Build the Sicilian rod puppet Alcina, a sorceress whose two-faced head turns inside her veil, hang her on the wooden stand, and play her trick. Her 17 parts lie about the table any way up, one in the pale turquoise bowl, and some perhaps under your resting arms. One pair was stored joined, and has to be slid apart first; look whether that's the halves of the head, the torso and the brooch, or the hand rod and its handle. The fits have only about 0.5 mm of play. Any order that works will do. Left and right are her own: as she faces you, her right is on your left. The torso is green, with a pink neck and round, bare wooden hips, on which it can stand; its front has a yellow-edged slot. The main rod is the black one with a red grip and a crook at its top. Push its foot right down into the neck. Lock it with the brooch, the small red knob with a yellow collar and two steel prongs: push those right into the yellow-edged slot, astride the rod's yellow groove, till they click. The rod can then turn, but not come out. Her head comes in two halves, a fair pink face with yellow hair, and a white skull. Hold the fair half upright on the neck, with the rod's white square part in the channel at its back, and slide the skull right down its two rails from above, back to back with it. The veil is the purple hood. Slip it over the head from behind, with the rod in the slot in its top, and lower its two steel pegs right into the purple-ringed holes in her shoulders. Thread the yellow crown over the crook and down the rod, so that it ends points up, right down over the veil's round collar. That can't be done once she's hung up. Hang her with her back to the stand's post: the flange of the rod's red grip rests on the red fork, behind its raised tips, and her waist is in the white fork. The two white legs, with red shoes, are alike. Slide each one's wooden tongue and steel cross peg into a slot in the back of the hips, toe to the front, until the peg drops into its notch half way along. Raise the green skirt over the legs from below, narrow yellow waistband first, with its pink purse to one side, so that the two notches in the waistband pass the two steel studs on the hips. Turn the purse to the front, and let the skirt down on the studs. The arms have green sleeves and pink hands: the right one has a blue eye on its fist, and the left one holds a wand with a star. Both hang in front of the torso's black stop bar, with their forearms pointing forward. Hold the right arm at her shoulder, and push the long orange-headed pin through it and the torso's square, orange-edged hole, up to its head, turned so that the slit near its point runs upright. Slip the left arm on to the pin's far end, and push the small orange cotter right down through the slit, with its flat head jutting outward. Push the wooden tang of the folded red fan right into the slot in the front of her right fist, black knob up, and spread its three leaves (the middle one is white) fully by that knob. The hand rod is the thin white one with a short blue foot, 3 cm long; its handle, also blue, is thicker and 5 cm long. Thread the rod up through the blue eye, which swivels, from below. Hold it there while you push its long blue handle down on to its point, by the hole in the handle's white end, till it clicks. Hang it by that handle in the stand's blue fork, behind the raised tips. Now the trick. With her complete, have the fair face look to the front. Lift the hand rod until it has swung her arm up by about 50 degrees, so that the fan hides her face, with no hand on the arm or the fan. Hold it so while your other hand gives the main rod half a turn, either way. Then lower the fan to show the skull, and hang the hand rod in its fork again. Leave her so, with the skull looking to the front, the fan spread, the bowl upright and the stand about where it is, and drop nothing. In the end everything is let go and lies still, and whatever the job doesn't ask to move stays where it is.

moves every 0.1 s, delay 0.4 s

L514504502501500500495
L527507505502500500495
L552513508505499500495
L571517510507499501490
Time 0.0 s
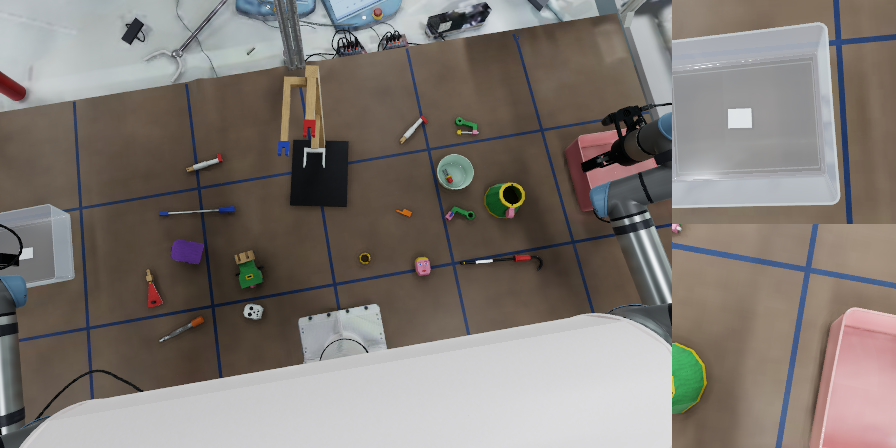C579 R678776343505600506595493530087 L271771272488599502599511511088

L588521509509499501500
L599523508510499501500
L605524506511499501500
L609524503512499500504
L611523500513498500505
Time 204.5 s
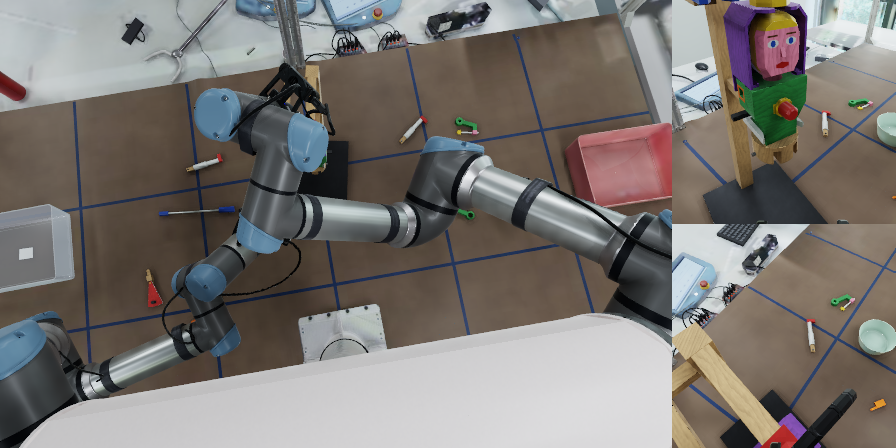C579 R480709344537586534568500427017 L463759310549556567581499441048

R499496499
R499497500
hold
hold
hold
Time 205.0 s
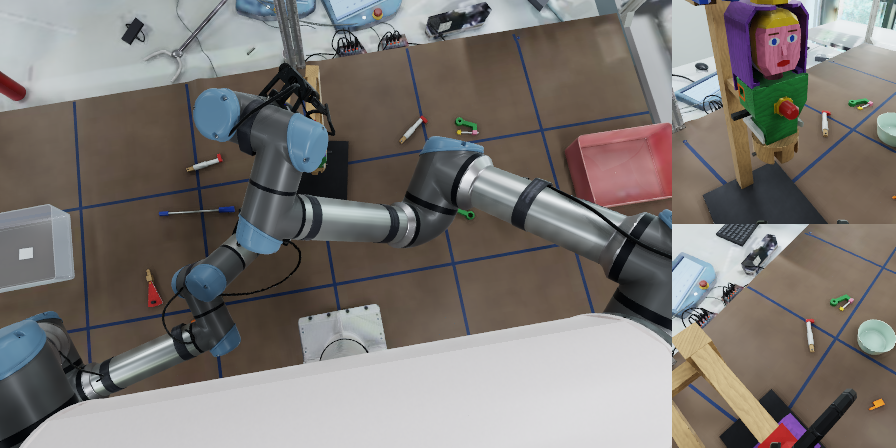C579 R480708344537587534568500427017 L463759310549556567581499441048

hold
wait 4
R500501500500500500514
R501501500500500500514
R501501500500500500514
R501501500500500500514
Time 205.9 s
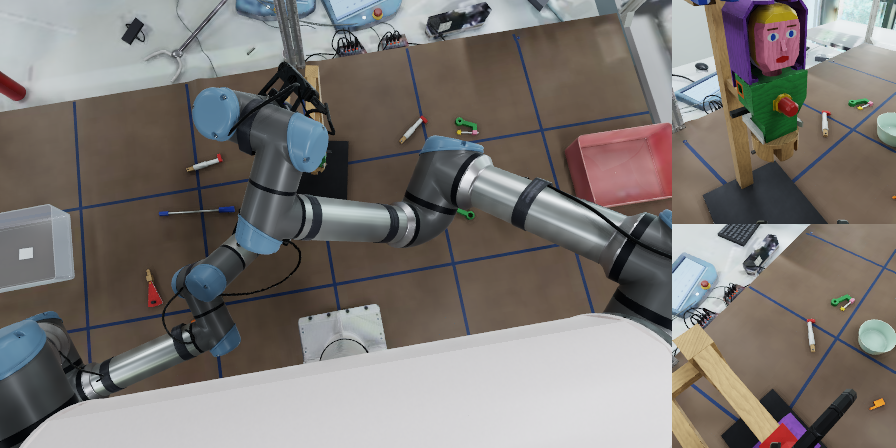C579 R480707344536587534568500427017 L463759310549556567581499441048

R501501500500500500510
hold
hold
hold
hold
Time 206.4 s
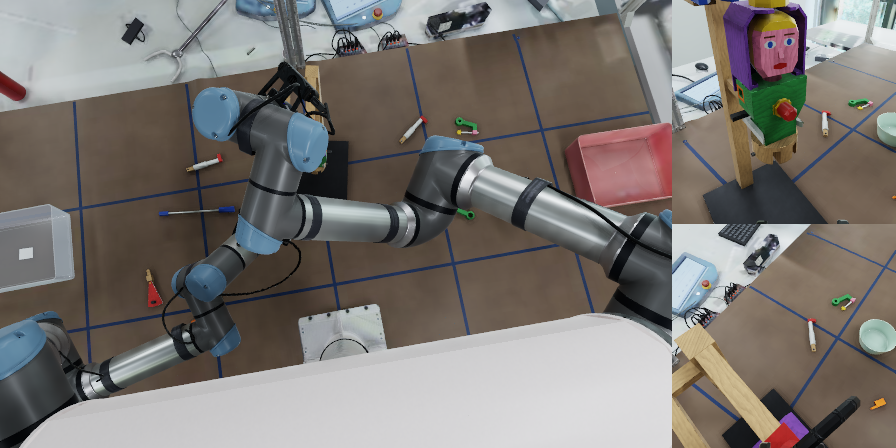C579 R480707344536587535569501427031 L463759310549556567581499441048

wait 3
R497494497
R495488495
R490476490
R485466486
R481456482
R477449479
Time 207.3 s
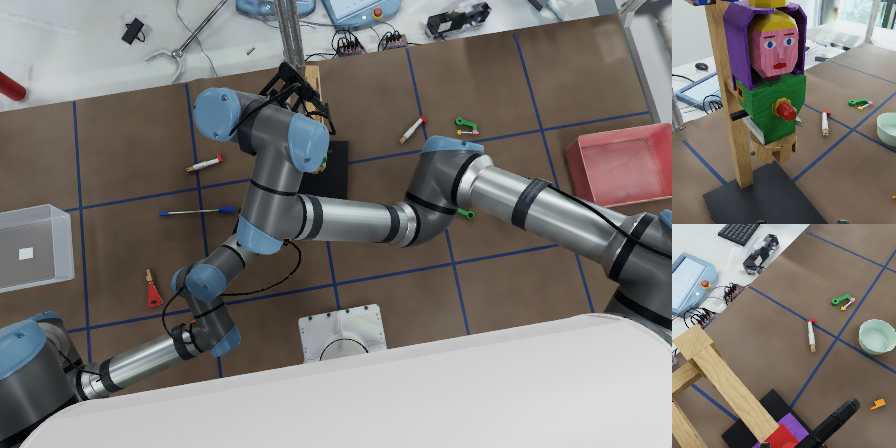C579 R480707344536587534568501427031 L463759310549556567581499441048

R481459483
R486470487
R492483492
R495491495
R497496497
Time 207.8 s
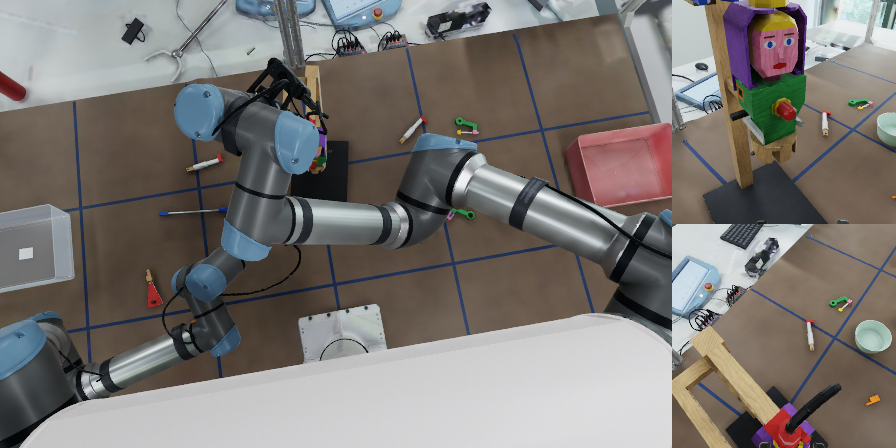C579 R476697340536587535568501427031 L463759310549556567581499441048

R498498498
R498499499
hold
hold
hold
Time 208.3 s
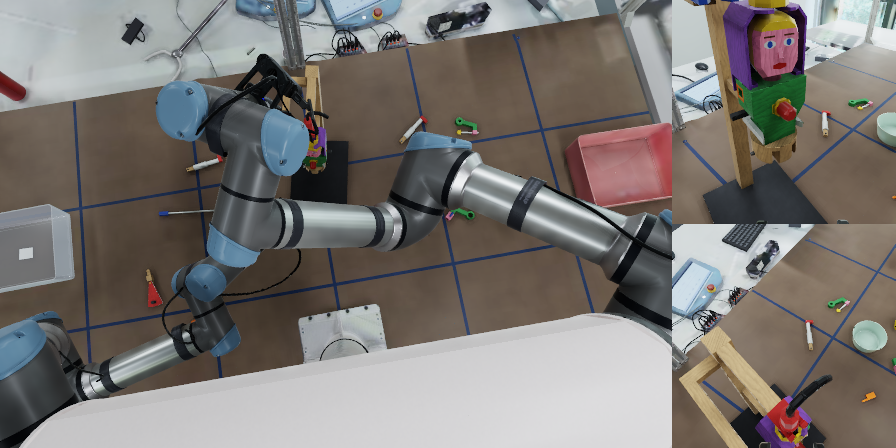C579 R474691338536587535568501427031 L463759310549556567581499441048

hold
hold
L490506506498496498484
L480511513495492496484
L462519524490484493484
L446526533486477490490
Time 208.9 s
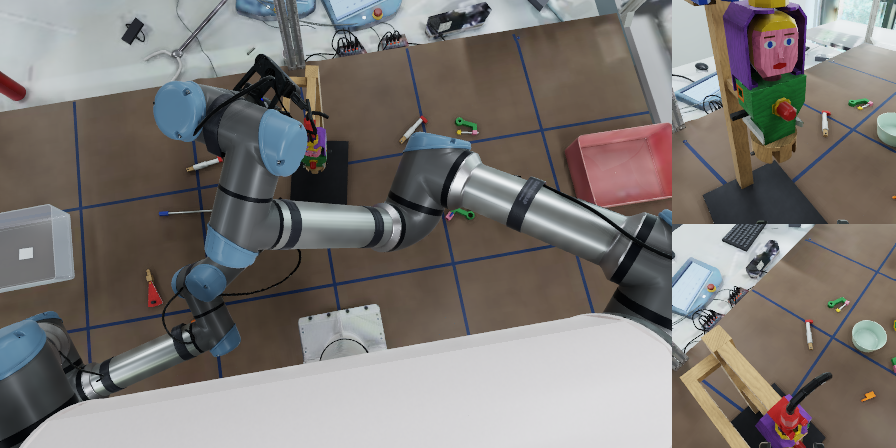C579 R473691337536587534568501427031 L463759310549556567581499441048

L433530540481469486490
L423533546478462484500
L418533548475457482500
L415533550473454481500
L415532549472452480500
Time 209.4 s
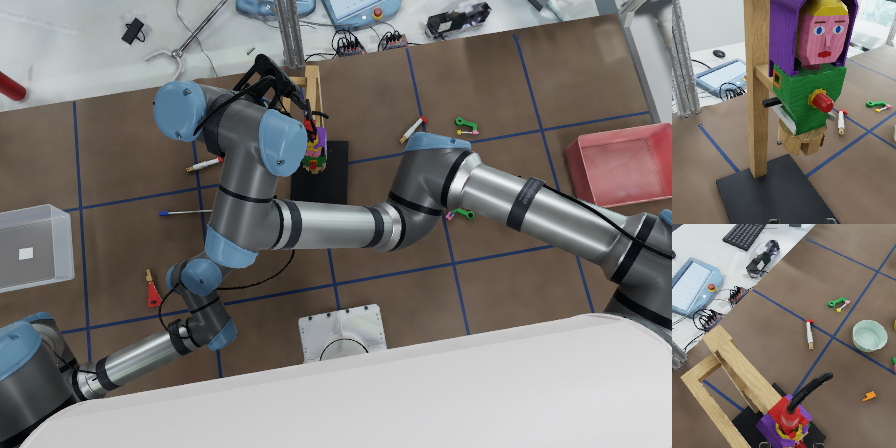C579 R473691337536587535569501427031 L456762315544559568587491451032

L416531548472451479500
L420529546471450478500
L422528545471450478500
L425528543471450478500
L427528542471450478500
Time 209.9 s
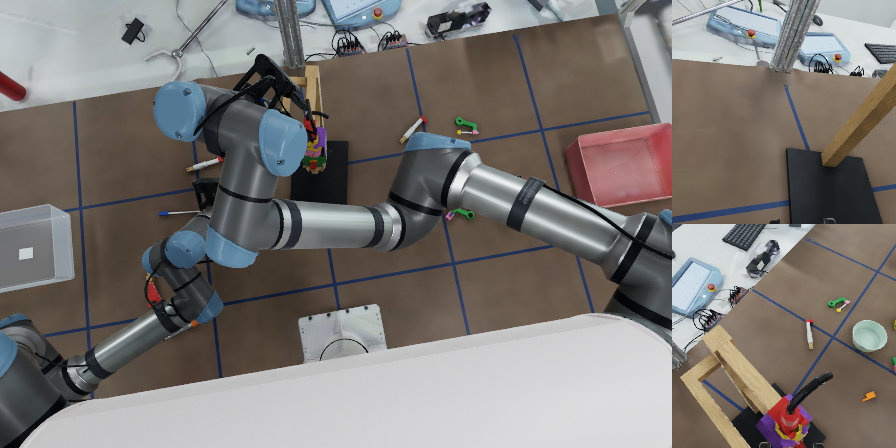C579 R473691337536587535569501427031 L432772329526570566594467497032

L430528540471450479500
L432529539471450479500
L436530538471450479500
L438532536471450478500
L443535534471450478500
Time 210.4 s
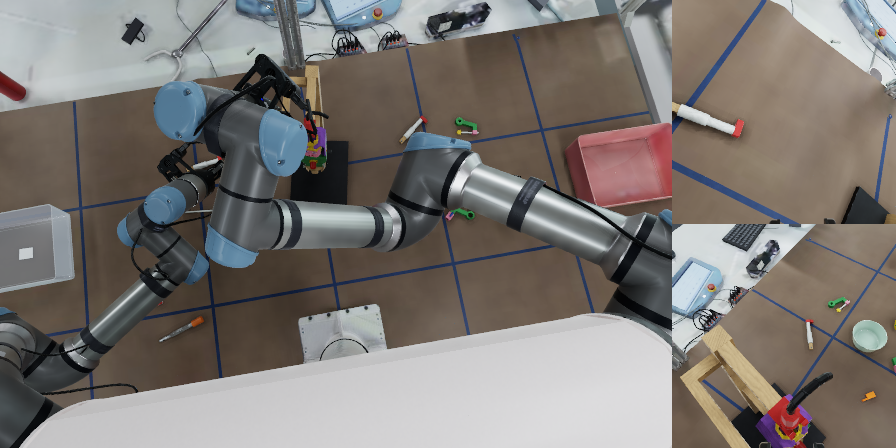C579 R473691337536587535569501427031 L411781341514583554575456549032

L446538532471450478500
L454544529471451479500
L460550526472452479500
L472554520476460483500
L482557514481468486500
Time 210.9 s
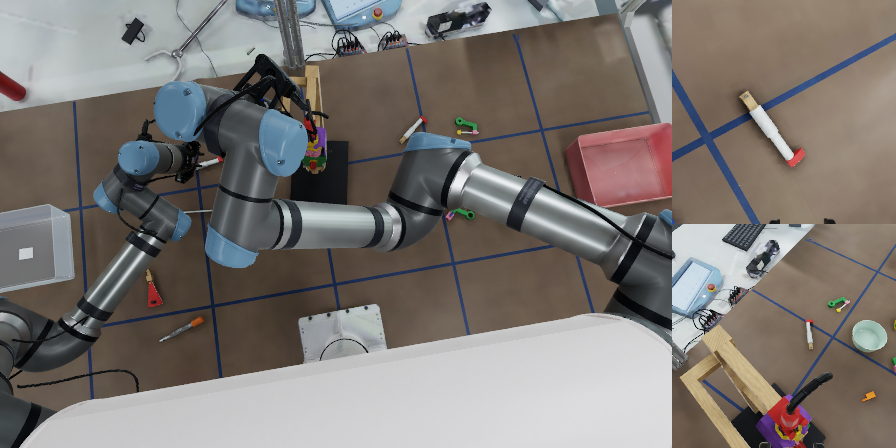C579 R473691337536587535569501427031 L392791353511594532529466589032

L490543508488479491500
L495529505493488494500
L498516502496494497500
L500509500498497498500
L501504500
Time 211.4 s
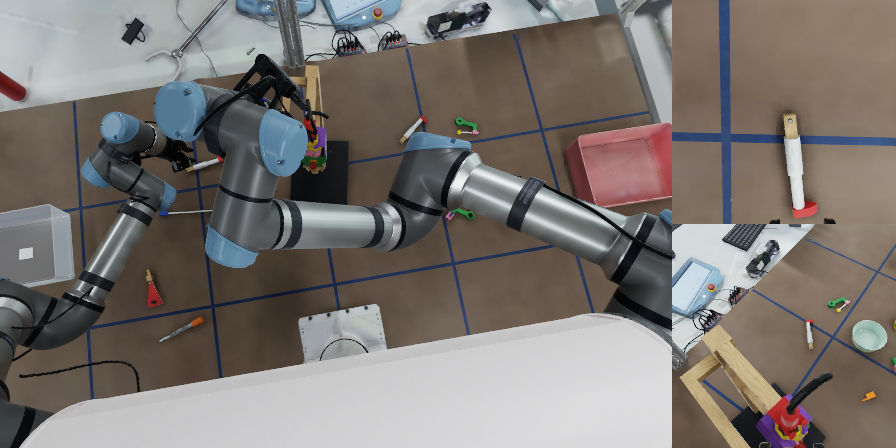C579 R473691337536587535569501427031 L379807361521597511476494597032

L502502500
L502501500
hold
hold
hold
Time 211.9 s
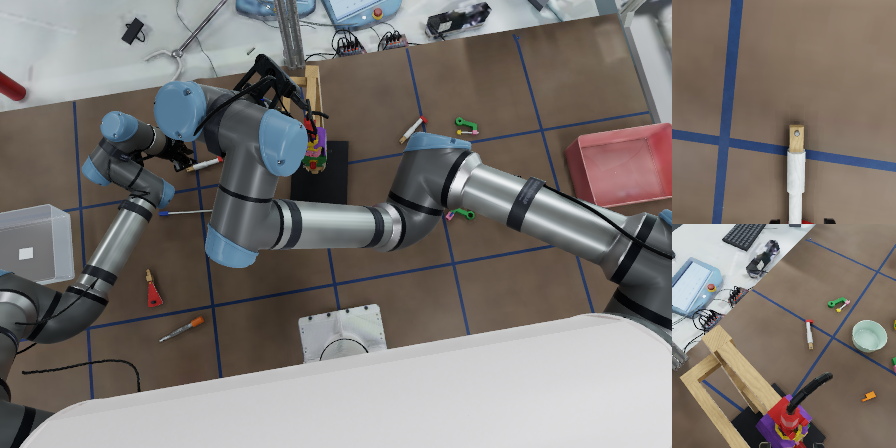C579 R473691337536587535568501427031 L378813362524597508467500595032

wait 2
L500505500
L501511500
L501517500
L501522501
L501523501
L501519501
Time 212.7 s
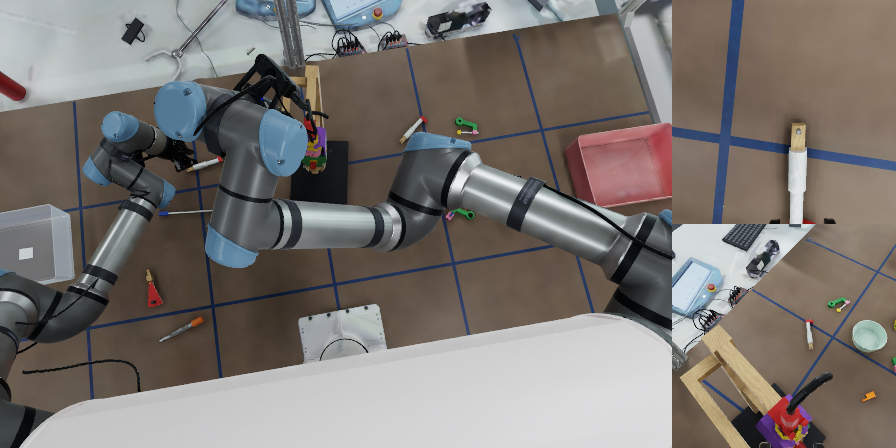C579 R473691337536587535568501427031 L379813362524597508467500595032

L501518501
L501517500501500501500
L501517500
L501517500
L501516500
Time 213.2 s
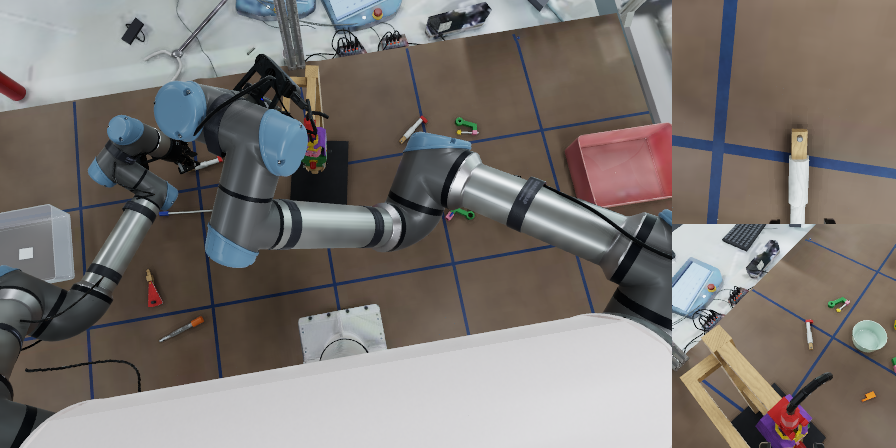C579 R473691337536587535568501427031 L379819362524597508468500595032

L500515501
L500511501
L500510501
L501509501
L501509500
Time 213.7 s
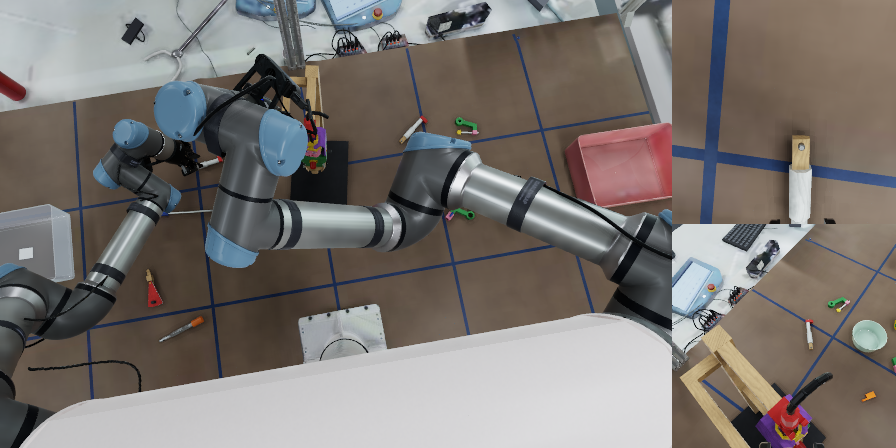C579 R473691337536587535568501427031 L380823362523597509468499595032

L501509500
L501508500
L501508501
L501507501
L501507501
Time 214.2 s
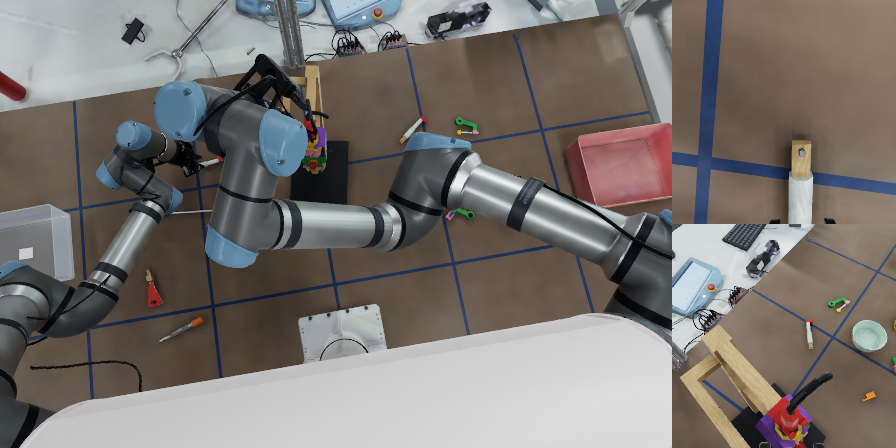C579 R473691337536587535568501427031 L380827362523597509468499595032

L501506501
L501505500
L501505500
L501505500
L500505501
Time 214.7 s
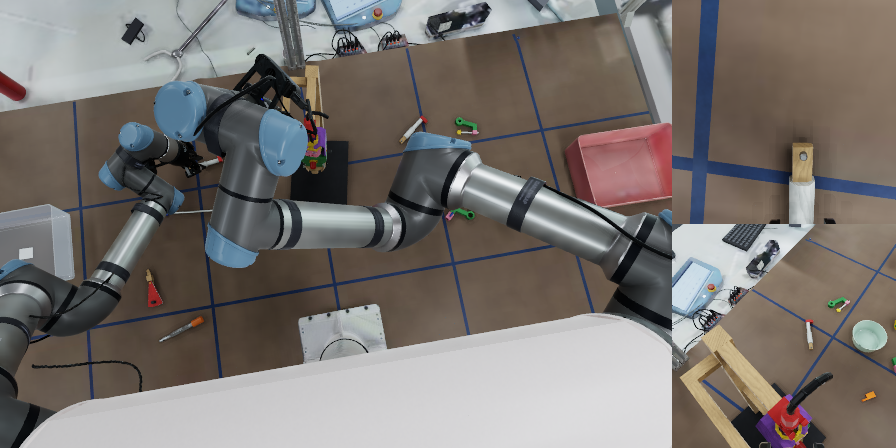C579 R473691337536587535568501427031 L380829362523597509468499595032

L500505501
L500504501
L500504500
L500504500
L501504500
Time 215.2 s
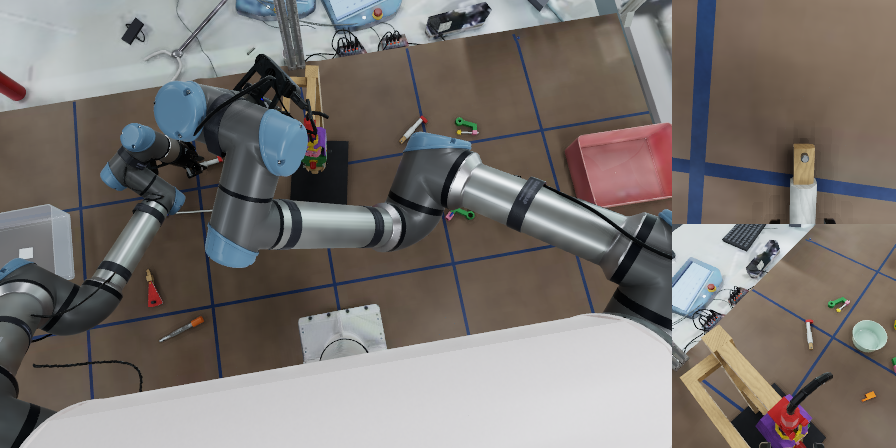C579 R473691337536587535568501427031 L381830362523597509468499595032

L501504500
L501504500
L500503500
L500502500
hold
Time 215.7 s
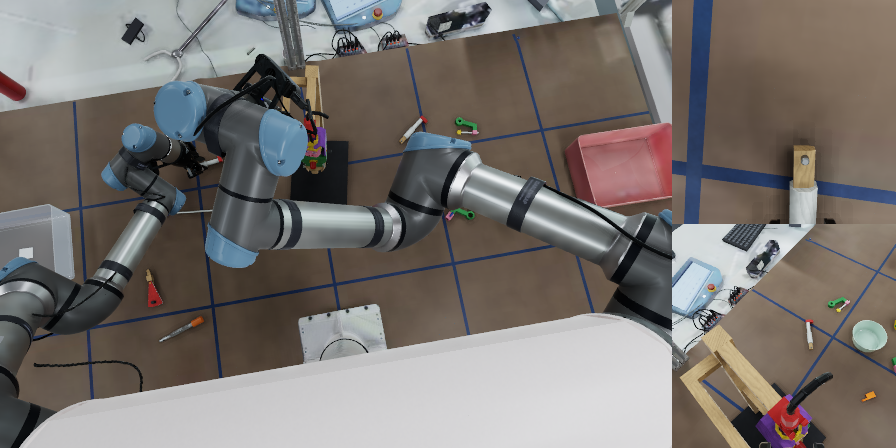C579 R473691337536587535568501427031 L381832362523597509468499595032

hold
L499501501500500500469
L499501501500500500469
L499500500500500500469
L500500500
